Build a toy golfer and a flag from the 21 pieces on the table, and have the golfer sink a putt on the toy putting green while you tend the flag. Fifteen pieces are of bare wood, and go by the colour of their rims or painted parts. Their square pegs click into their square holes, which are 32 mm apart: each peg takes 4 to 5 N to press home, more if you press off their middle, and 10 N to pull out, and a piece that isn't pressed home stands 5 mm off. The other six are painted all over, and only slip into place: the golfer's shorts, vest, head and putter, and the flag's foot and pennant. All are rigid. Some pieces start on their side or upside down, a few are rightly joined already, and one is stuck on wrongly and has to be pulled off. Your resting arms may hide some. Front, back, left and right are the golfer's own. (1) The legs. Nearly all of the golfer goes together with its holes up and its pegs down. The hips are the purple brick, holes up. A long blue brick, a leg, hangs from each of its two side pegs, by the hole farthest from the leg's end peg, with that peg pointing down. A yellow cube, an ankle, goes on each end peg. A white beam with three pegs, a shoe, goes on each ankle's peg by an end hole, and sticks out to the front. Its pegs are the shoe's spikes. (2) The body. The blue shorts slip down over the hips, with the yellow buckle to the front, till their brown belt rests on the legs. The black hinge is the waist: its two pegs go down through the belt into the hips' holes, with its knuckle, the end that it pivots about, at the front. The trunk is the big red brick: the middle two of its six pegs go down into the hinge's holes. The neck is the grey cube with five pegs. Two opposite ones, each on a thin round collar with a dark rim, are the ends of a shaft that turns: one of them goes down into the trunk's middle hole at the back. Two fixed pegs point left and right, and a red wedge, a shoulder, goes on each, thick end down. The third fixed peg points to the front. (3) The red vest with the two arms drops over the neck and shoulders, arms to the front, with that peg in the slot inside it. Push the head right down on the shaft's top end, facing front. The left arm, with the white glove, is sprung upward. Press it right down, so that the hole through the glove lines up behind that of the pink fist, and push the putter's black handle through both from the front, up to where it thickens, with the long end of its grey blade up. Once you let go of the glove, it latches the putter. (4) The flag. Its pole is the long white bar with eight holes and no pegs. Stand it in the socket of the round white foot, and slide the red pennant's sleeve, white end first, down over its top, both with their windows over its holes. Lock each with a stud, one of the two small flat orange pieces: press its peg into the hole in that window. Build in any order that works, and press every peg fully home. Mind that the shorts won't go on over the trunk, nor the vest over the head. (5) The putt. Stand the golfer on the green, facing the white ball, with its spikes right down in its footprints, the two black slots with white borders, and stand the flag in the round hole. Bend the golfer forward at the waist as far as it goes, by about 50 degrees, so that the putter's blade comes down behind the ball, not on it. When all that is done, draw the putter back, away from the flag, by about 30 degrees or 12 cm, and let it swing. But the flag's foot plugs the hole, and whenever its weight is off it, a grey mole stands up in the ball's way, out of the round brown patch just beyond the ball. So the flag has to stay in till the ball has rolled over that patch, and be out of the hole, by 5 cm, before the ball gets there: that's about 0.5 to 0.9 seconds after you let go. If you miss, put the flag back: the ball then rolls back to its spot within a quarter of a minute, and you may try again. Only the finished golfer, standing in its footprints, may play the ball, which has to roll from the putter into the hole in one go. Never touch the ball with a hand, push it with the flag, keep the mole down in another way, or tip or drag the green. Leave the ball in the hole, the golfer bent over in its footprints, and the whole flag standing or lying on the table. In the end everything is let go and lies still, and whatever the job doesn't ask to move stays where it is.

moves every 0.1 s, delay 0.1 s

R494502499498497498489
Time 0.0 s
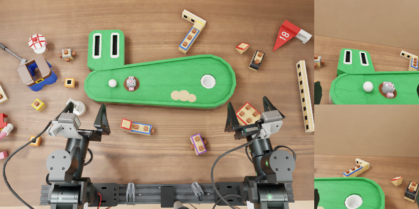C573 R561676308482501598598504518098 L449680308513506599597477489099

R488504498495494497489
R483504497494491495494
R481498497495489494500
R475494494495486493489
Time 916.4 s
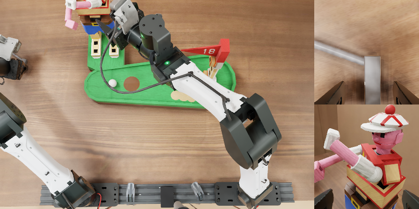C573 R465655365426508567566493574070 L373724356510590543597502475050

L501498502
L501498502
L501498502
L501498502
L501498502
L501498501
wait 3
L502497500
L504496500501499499500
L503497500
L502499500500500500500
L502499499
L501498499
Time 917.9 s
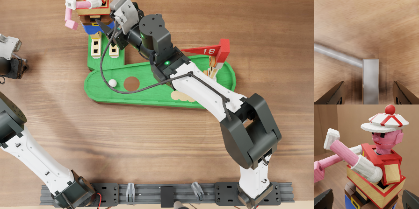C573 R465655365426508567566493574070 L374723357510590543597501475050

L501499499
L501498499
L501499499
L500498499
L500499498
L500498499
L500498498
L500498498
L500498499
L500499499
L500499499
L500499498
L500498499
L500499498
L500499499
L500499498
L500498499
L500499498
L500498499
L500499498
L500498499
L500499499
L500498499
L501497498
L502495498501501500500
L501496498
L501498498
L501498498
L500498498
L500498498
L500498498
L500498498
L500498498
L500498498
L501498498
L501498498
L500498498
L500498498
L500498498
L501498498
L501498498
L501498498
L500498498
L500498498
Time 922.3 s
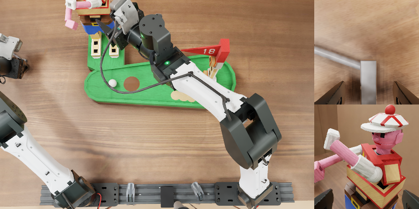C573 R465655365426508567566493574070 L375724357511590543597500475050

L500497500
L500496500
L500496500
L500496500
L500496500
L500496500
L500496500
L499496500
L499495500501500502500
L498493500
L498493499
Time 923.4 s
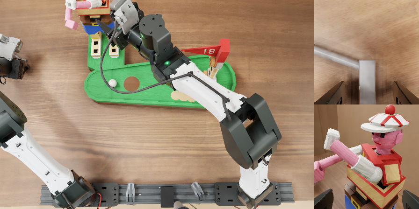C573 R465655365426508567566493574070 L375724356511590543597500474050

L498494500
L499494500
L499494500
L499494500
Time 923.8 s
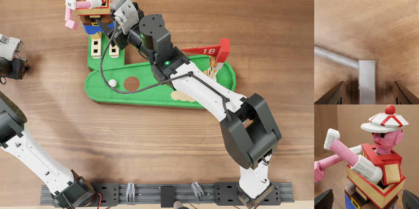C573 R465655365426508567566493574070 L375724356511590543597500474050

L498494500
L498494499
L498494500
L498494500
L498494500
L498494500
L498494500
L498494500
L498494500
L498494501
L498495501
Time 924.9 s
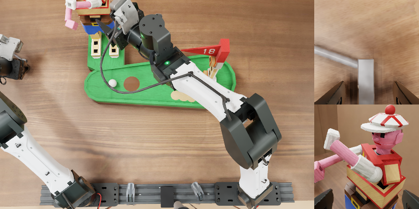C573 R465655365426508567566493574070 L375723356511590543597501474050

L499498500
hold
hold
hold
L498499500
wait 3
L499499501499500500460
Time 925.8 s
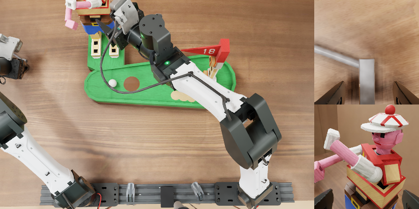C573 R465655365426508567566493574070 L375723356510590543597502474050

L499499501500500500460
L499499501500500500479
L499499501500500500491
L499499501500500500492
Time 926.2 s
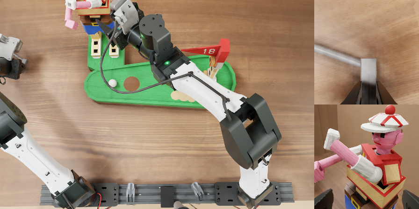C573 R465655365426508567566493574070 L375723356510590543597501475015

L499499501500500500492
L499489502
L499480503
L498473503
L496469504
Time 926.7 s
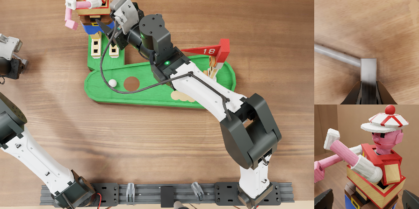C573 R465655365426508567566493574070 L375721355512590541597499474015

L496475505503500502490
L496482506503500502490
L497490505
L498494503
